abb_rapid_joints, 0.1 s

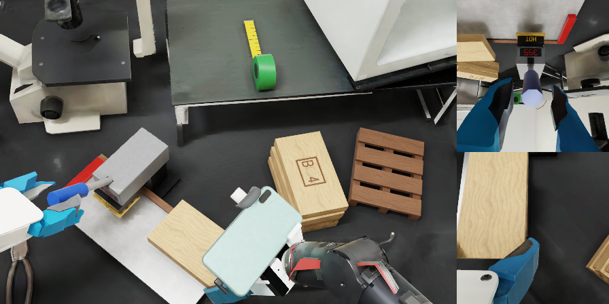R joints 28 69 -45 18 40 108, 259 -89 95, 39 37 -84, 68 -73 0, 97. L joints 18 75 -67 -42 65 27, 376 166 205, 54 -52 -66, 69 72 1, 40. Camera 3 5 918, 50 -12 -85, -15 -99 6
T_ROB_R: MoveAbsJ [27.8,69.2,-44.6,17.7,40.3,107.8], vmax, fine, tool0;
T_ROB_R: g_MoveTo 96.5;
T_ROB_L: MoveAbsJ [17.6,74.8,-67.2,-41.9,64.7,27.0], vmax, fine, tool0;
T_ROB_L: g_MoveTo 40.0;

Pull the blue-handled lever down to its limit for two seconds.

T_ROB_R: MoveAbsJ [36.5,75.8,-42.1,15.6,26.5,115.0], vmax, fine, tool0;
T_ROB_R: g_MoveTo 74.9;
T_ROB_L: g_MoveTo 41.9;
